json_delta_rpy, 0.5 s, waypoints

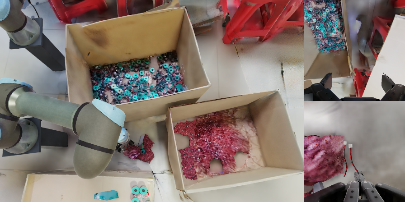R 420 -309 32, -1 -2 -100, -76 65 -1, 2. L 377 318 825, 49 -2 -87, 3 100 0, 88. Camera 571 -405 1304, 3 25 -97, 99 -12 0

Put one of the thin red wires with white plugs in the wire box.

{"right": {"position": {"x": 3.0, "y": -0.2, "z": 26.0}, "rotation": {"roll": 0.0, "pitch": -0.1, "yaw": 0.0}, "grip": 0.00}}
